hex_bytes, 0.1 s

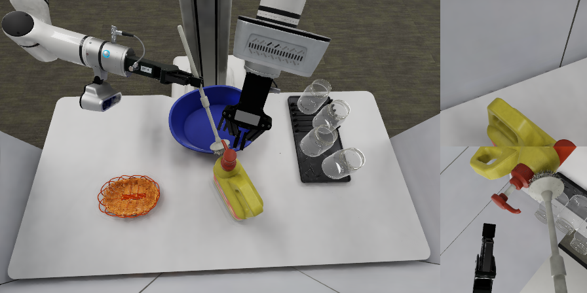R -43 350 283, 97 16 -18, 3 66 75, 16. L 46 367 150, -18 82 -55, -95 0 31, 6. Camera 650, 2 93 36, 100 -2 0

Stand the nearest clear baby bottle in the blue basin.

800800800800800800FFF8077F87F07FC804806908
